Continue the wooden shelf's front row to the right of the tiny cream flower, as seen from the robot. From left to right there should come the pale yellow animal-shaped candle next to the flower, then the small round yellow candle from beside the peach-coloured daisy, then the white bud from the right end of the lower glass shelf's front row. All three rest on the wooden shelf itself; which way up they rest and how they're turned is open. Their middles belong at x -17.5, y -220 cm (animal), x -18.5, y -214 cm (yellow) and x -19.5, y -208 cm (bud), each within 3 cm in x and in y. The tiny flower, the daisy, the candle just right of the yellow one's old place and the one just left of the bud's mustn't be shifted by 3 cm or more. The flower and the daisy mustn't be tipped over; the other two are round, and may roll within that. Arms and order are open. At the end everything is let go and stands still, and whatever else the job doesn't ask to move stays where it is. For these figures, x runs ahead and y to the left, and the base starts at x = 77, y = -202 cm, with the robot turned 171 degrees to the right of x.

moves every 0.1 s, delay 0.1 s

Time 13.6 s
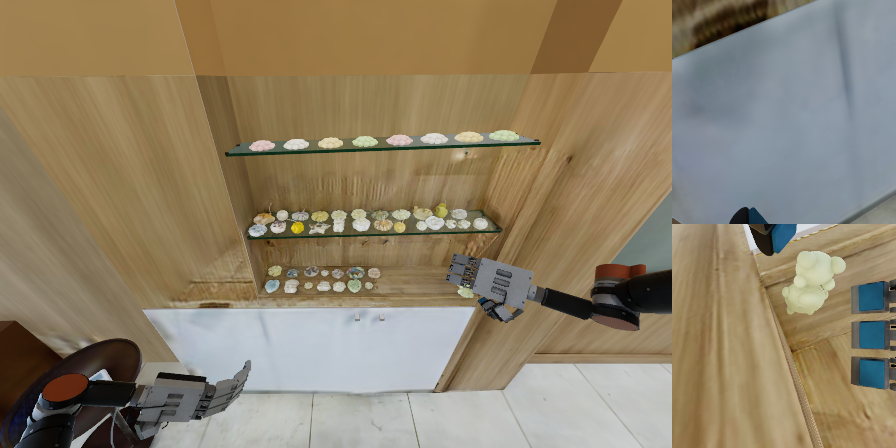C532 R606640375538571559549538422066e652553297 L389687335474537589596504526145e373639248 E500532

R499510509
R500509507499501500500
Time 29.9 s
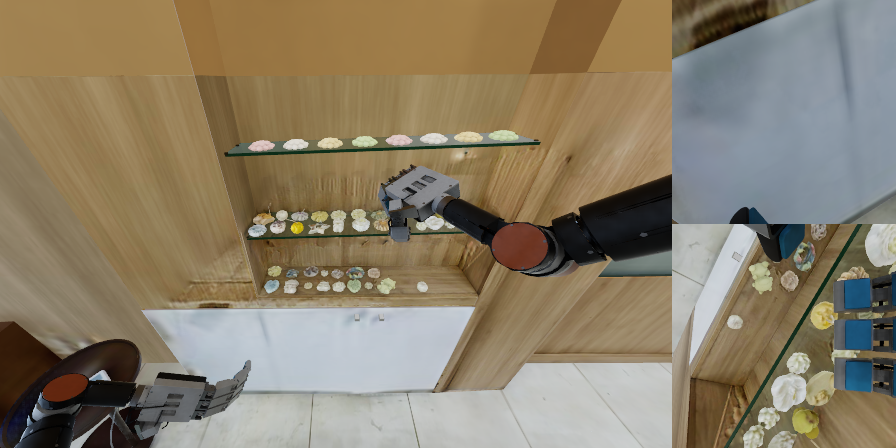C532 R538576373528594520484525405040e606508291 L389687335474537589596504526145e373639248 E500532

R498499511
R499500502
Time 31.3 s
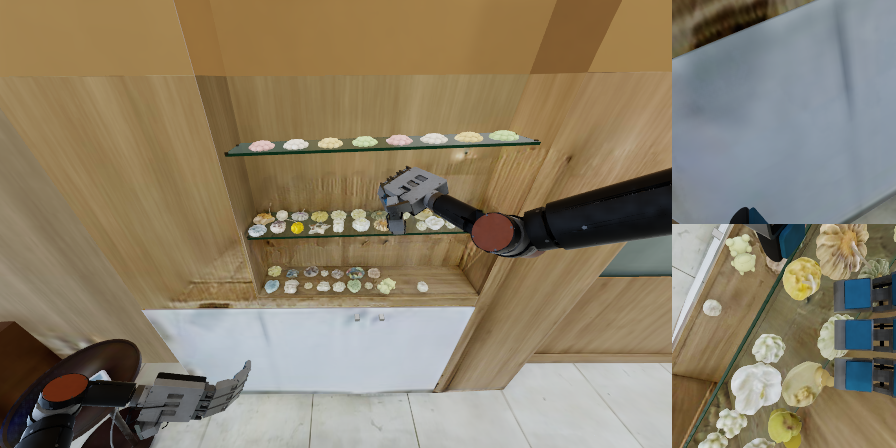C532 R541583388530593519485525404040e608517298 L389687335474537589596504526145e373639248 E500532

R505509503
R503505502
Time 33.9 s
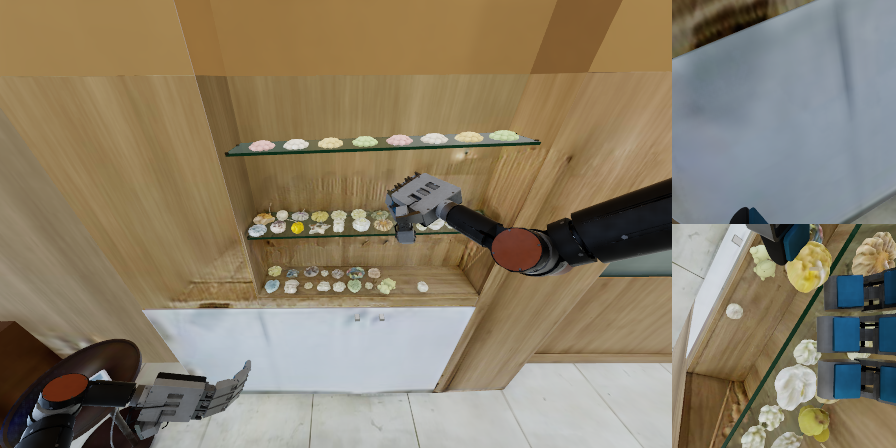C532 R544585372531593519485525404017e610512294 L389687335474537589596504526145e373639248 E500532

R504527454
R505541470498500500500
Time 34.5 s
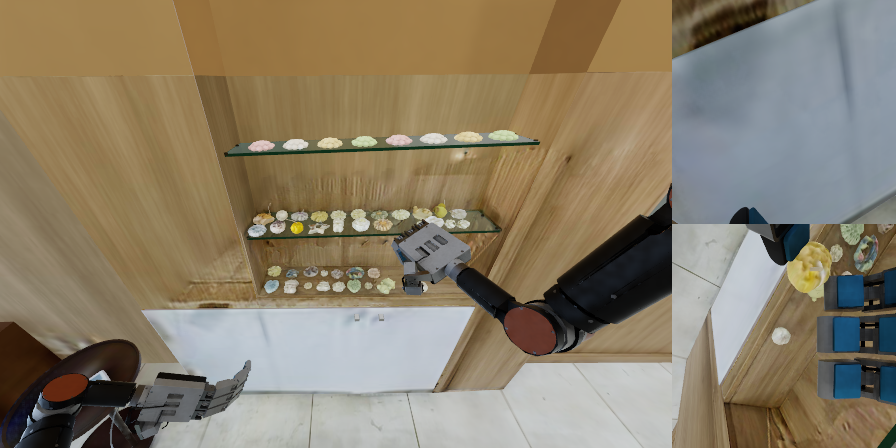C532 R548611360530593518484524404017e603525302 L389687335474537589596504526145e373639248 E500532

R508560499498500500500
R507545510
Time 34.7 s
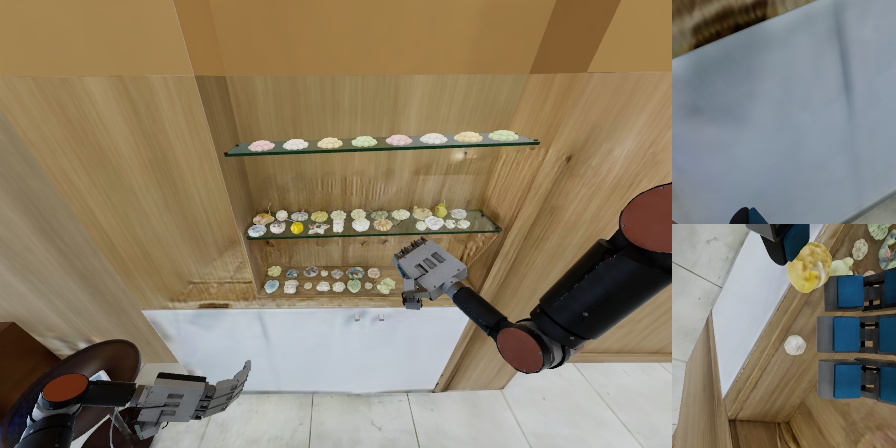C532 R550624360530594518484523404017e601535306 L389687335474537589596504526145e373639248 E500532

R506532520
R506521532
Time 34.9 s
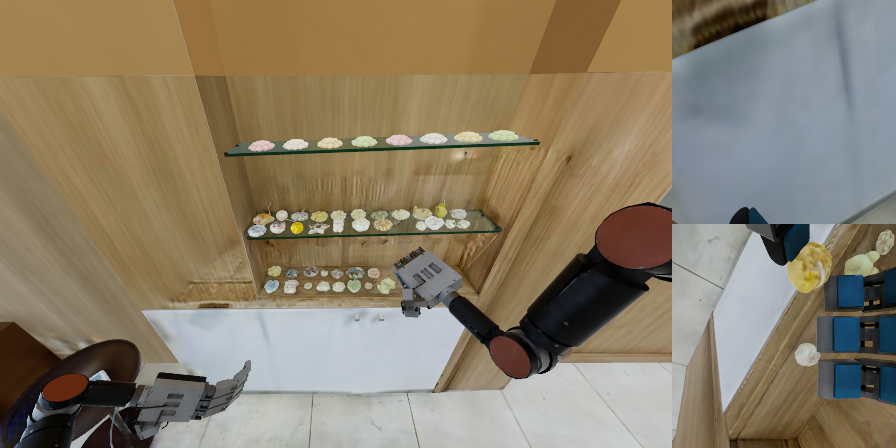C532 R551632363530594517485523404017e601542308 L389687335474537589596504526145e373639248 E500532

R506514539499501500500
R506511539
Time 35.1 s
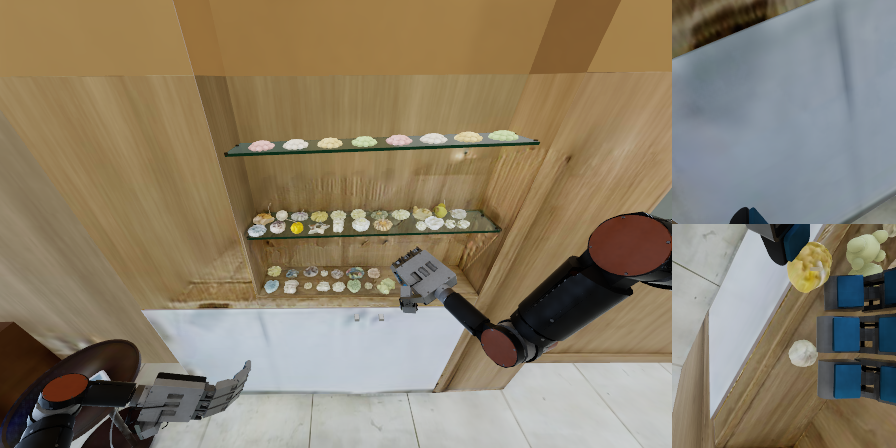C532 R552637370530594516484522404017e602546309 L389687335474537589596504526145e373639248 E500532

R505510538
R503509526
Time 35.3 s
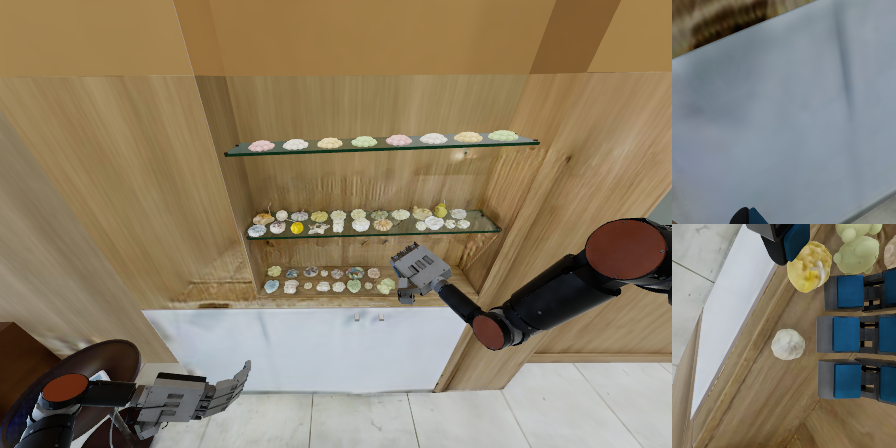C532 R553639379530594516484521404017e602549310 L389687335474537589596504526145e373639248 E500532

R502509516
R501509509
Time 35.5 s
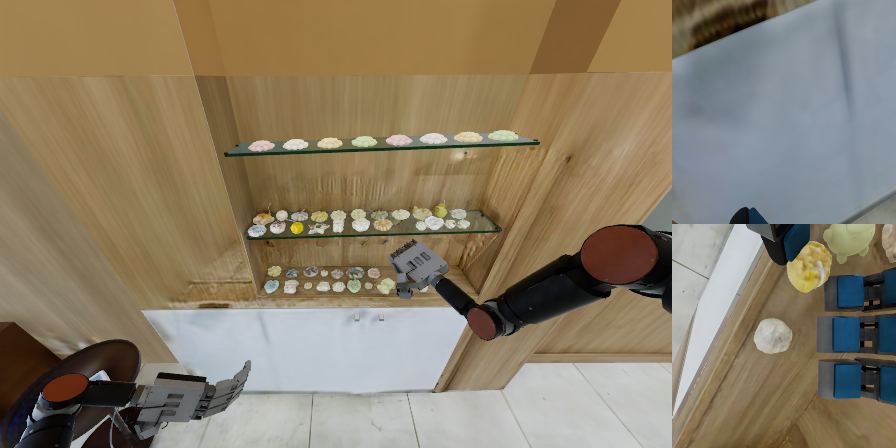C532 R554641384530594516484522404017e602551310 L389687335474537589596504526145e373639248 E500532

R500509507
R500509505
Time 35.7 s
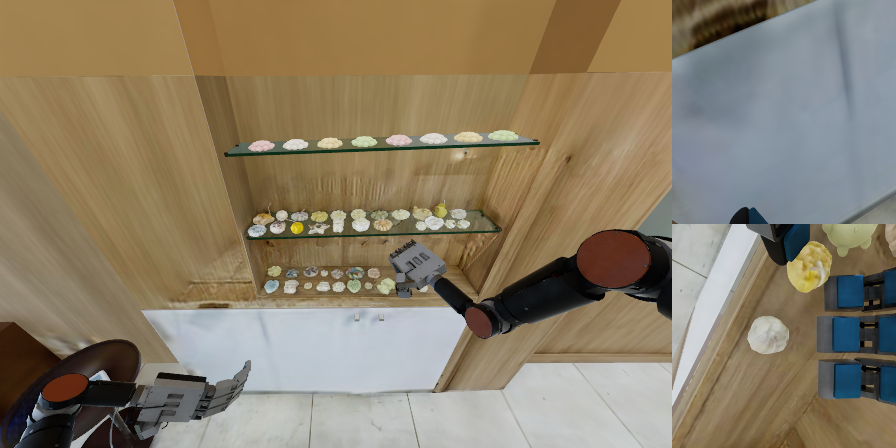C532 R554643386530594516484522404017e602554310 L389687335474537589596504526145e373639248 E500532

R500509504
R500505502
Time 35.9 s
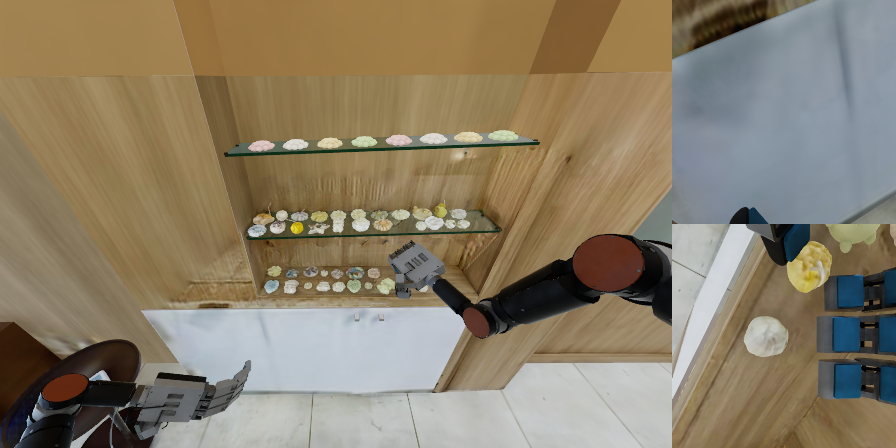C532 R555645387530594516484522404017e602555311 L389687335474537589596504526145e373639248 E500532

hold
hold
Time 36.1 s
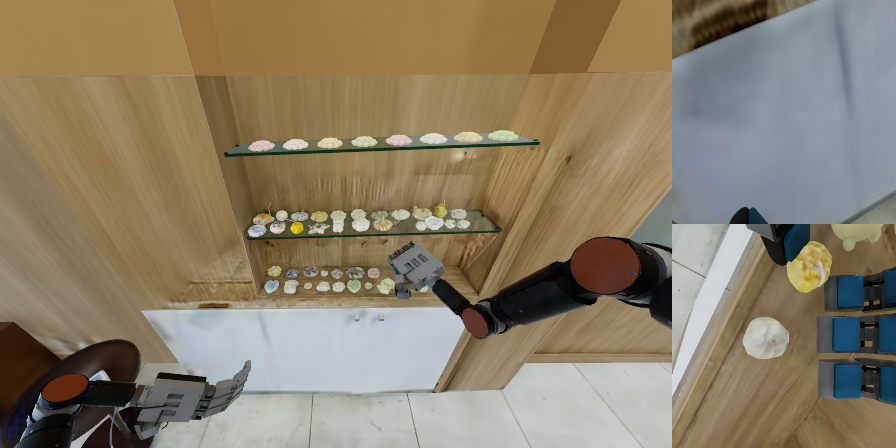C532 R555646387530594516484522404017e602556311 L389687335474537589596504526145e373639248 E500532

hold
R500500500499500500526
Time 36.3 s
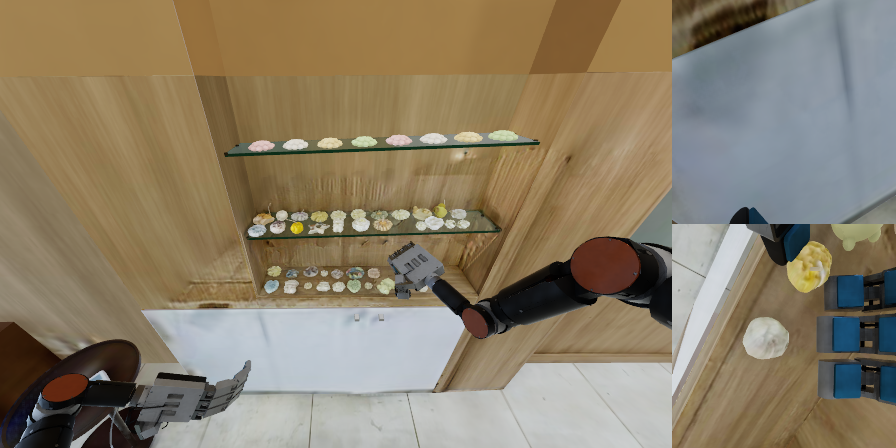C532 R555646387530594516484522404017e602556311 L389687335474537589596504526145e373639248 E500532

R500500500500500500526
R500499500500500500510
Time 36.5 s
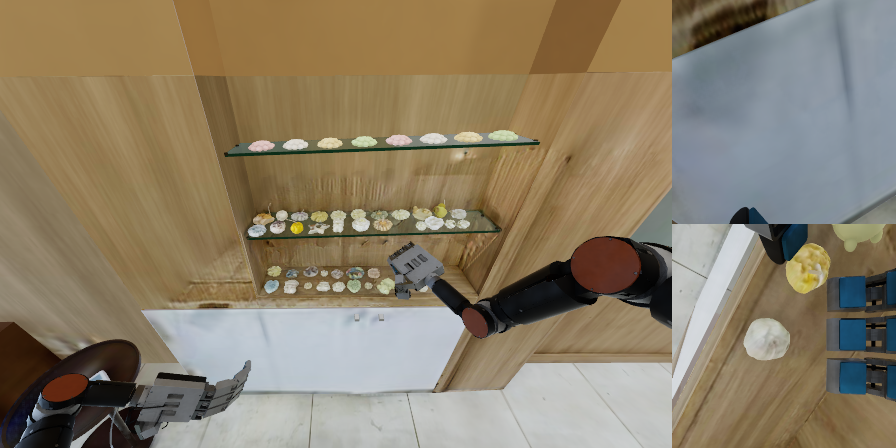C532 R554646387530594516484521404033e602556311 L389687335474537589596504526145e373639248 E500532

hold
hold
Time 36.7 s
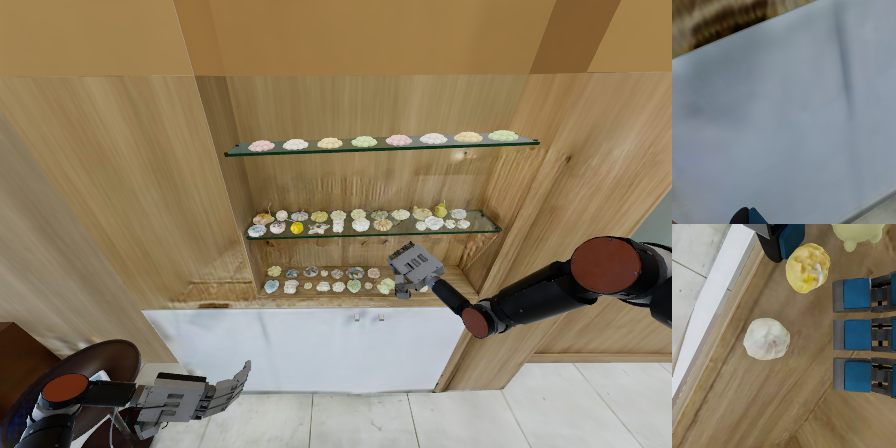C532 R554646387531594515484521404038e602556311 L389687335474537589596504526145e373639248 E500532

hold
R496494498503500500500
R492488496507500499500
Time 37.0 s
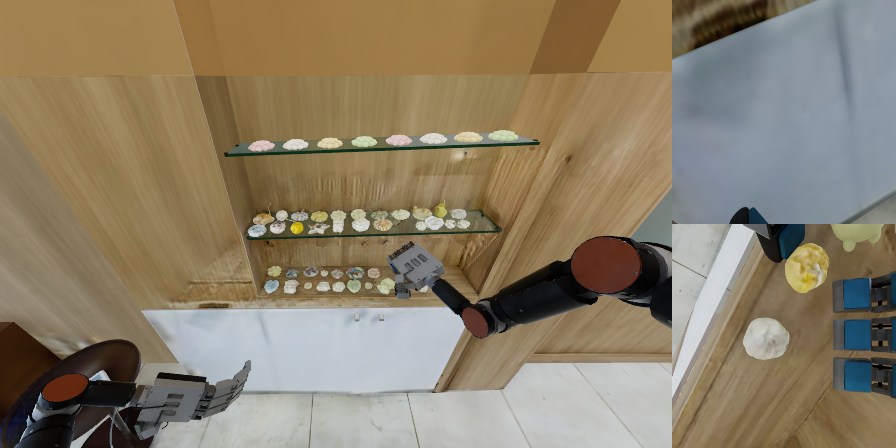C532 R554644387531594517484523404038e601556310 L389687335474537589596504526145e373639248 E500532

R490486492508499499500
R489485489508499499500
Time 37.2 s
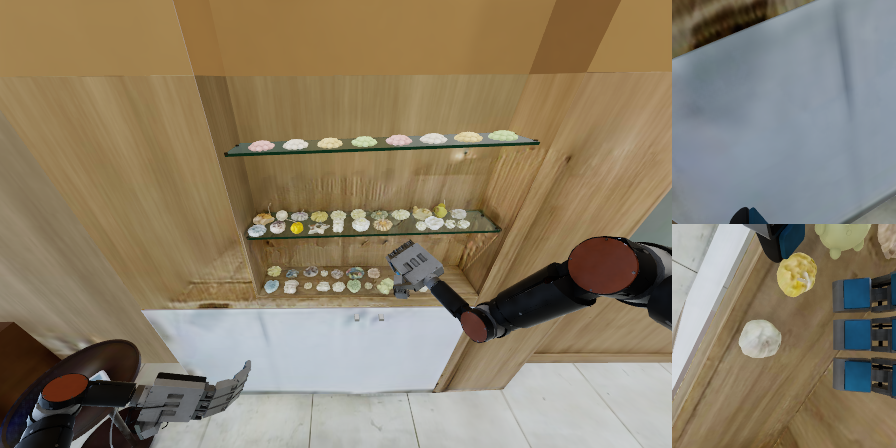C532 R552642386531592522484528405038e600556310 L389687335474537589596504526145e373639248 E500532

R494488478505500499500
R499493467
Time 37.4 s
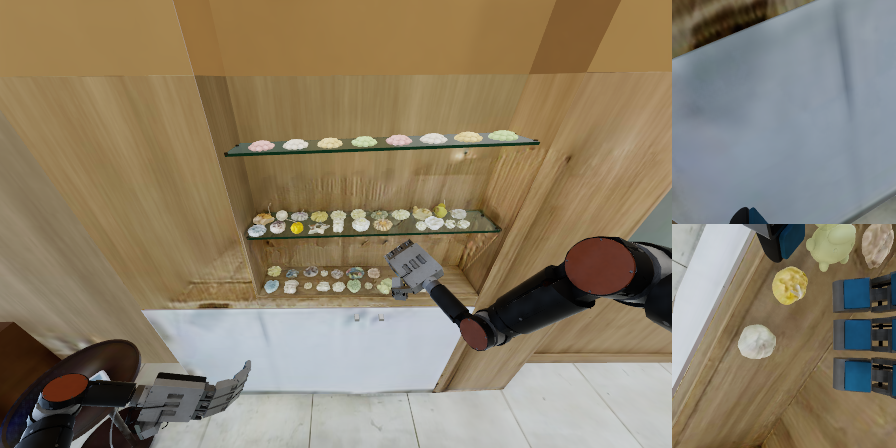C532 R550639383532591527485534407039e599555310 L389687335474537589596504526145e373639248 E500532

R511494463
R521495462
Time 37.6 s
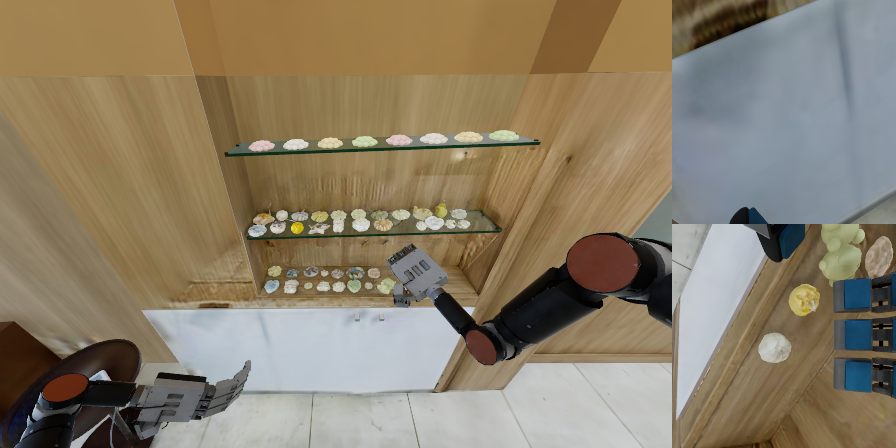C532 R551637375532590528485534407039e599554310 L389687335474537589596504526145e373639248 E500532

R531495463
R538494462
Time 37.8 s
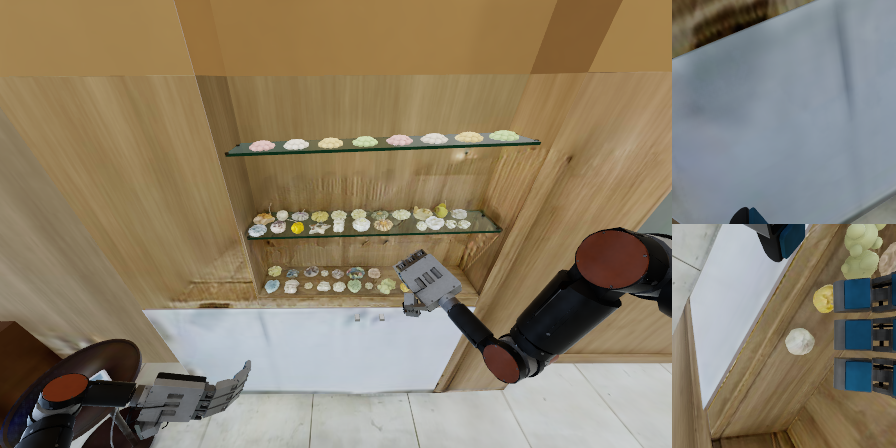C532 R556636367532590528485534407040e602552310 L389687335474537589596504526145e373639248 E500532

R538494466
R535495469
